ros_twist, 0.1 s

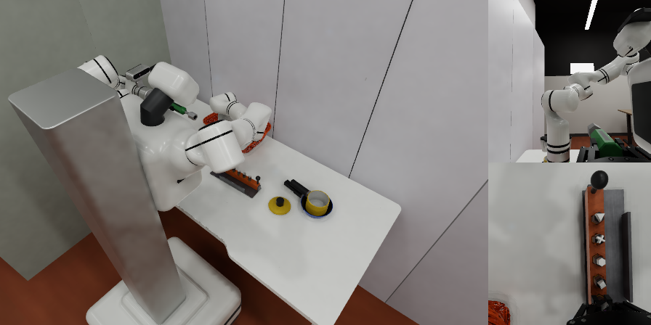R 300 12 47, 0 -1 -100, -100 -3 1, 12. L 218 195 325, 0 -99 11, -100 0 -1, 28. Camera -392 -618 1027, 55 43 -72, 62 -79 0

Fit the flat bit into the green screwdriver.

right_twist: {linear: {x: 0.006, y: 0.003, z: 0.000}, angular: {x: 0.00, y: 0.00, z: 0.00}}
right_gripper: {position: 0.000}
left_twist: {linear: {x: 0.000, y: 0.000, z: 0.000}, angular: {x: 0.00, y: 0.00, z: 0.00}}
left_gripper: {position: 0.001}
